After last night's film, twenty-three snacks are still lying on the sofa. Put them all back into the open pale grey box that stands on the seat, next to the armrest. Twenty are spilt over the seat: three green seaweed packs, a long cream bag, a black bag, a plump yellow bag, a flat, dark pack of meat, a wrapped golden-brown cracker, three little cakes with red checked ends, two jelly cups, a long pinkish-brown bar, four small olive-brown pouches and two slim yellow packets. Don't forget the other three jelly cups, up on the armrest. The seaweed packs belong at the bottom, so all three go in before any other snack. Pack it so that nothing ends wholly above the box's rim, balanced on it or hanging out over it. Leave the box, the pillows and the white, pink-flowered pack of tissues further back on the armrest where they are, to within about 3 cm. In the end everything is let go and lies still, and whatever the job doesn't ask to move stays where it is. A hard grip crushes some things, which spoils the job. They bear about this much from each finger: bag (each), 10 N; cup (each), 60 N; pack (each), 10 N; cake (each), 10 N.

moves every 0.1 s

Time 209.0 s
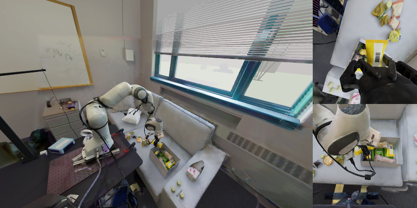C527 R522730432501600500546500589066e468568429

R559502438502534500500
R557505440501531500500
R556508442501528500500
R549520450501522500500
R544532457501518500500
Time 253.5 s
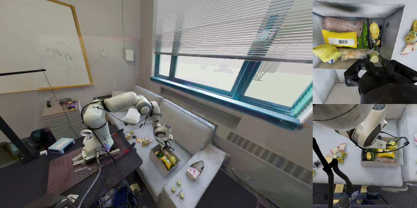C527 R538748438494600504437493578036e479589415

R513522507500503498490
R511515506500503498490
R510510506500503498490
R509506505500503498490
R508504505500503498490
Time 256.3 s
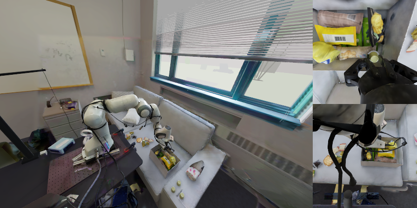C527 R542752439496600504440494579036e479596416

R498492499500500500508
R498484500
R499468500
R498455500
R487441502498500501539
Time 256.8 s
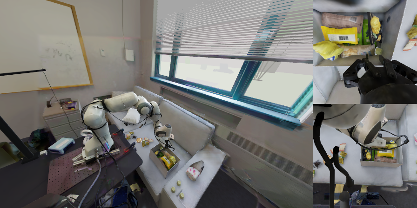C527 R542745440497600504440494580044e478588417

R474431504496500502539
R458431507493500503537
R447434509491500504528
R446445508492500503520
R451454505493500503512
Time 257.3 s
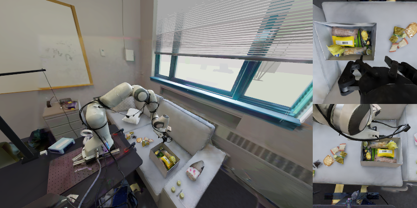C527 R529723444493600497440498580081e470566423

R463467501495500502500
R474476498497500501500
R487486496
R494493496
R500498497
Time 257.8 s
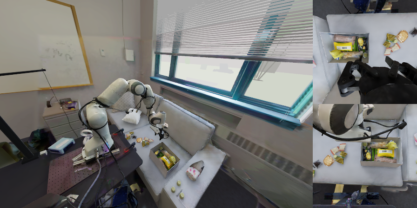C527 R520715444491599493440500580082e464556426

R502500499
R503501501
R504500502
R504500502
R504500502
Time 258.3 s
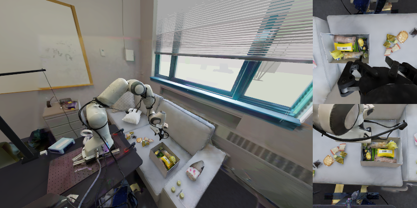C527 R520715444491599493440500580082e464556426

R504501502
R503501502
R503501502
R503501502
R502501502
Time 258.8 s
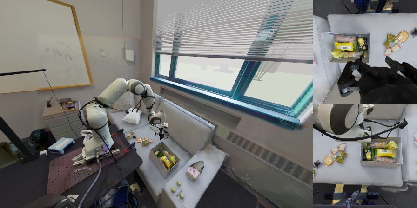C527 R521715444491599493439500580082e464556426

R501502501
R500502501
R500502501
R500502500
R500502500
R500502500
R500502500
R500502500
R500502500
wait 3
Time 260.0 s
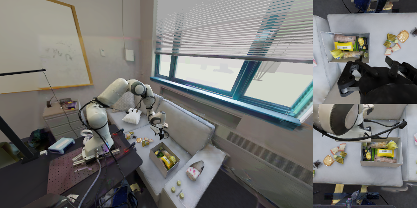C527 R521715444492599493439500580082e464556426

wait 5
R492503504500501500500
R485506509500502500500
R469513517500506499500
R456518522500510498500
R439523529501516497500
